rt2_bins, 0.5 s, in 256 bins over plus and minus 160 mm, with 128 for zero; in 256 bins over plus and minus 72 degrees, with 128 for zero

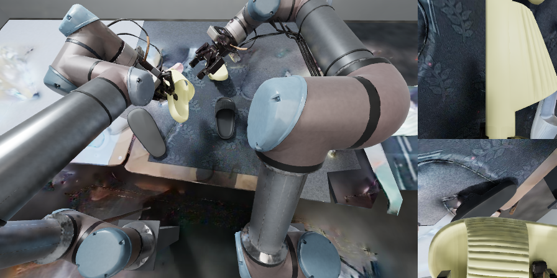R 585 69 293, -44 75 -49, -90 -37 24, 88. L 472 140 279, 0 -54 -84, 19 -83 53, 16. Camera 78 3 764, 44 1 -90, 2 -100 0

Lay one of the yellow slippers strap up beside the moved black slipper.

0 122 138 121 128 128 128 0 128 128 128 128 128 128 255
